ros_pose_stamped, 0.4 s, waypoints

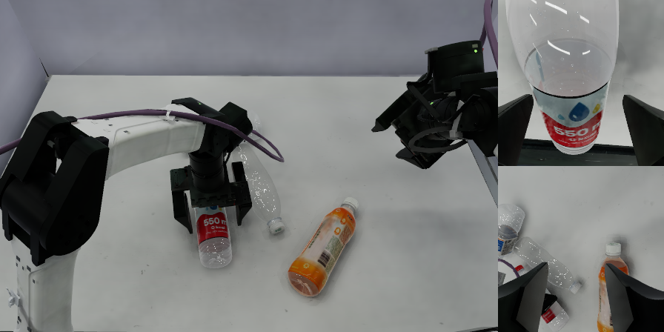R 338 -240 222, 68 0 -74, -53 -70 -49, 57. L 282 76 41, 4 2 -100, 18 -98 -1, 92. Camera -115 4 709, 63 0 -78, 0 -100 0
right_pose: {position: {x: 0.3378, y: -0.2404, z: 0.2221}, orientation: {x: -0.858, y: 0.364, z: -0.334, w: 0.142}}
right_gripper: {position: 0.0569}
left_pose: {position: {x: 0.2823, y: 0.0760, z: 0.0414}, orientation: {x: -0.996, y: -0.090, z: -0.023, w: 0.010}}
left_gripper: {position: 0.0916}

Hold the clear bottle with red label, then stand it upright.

right_pose: {position: {x: 0.3378, y: -0.2404, z: 0.2221}, orientation: {x: -0.858, y: 0.364, z: -0.335, w: 0.141}}
right_gripper: {position: 0.0571}
left_pose: {position: {x: 0.2833, y: 0.0818, z: 0.0235}, orientation: {x: -0.996, y: -0.084, z: -0.023, w: 0.011}}
